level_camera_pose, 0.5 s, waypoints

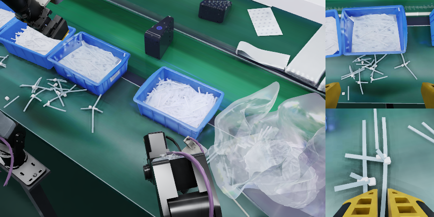R 83 916 525, 52 74 43, 67 -4 -74, 7. L -315 628 821, 26 88 39, 81 2 -59, 89. Camera 932, 0 77 64, 100 0 0
R521729381552574543567496426007 L421657455526588539581502441089

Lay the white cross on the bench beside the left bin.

R515700377543576549578496438003 L422658454530587538577501437076
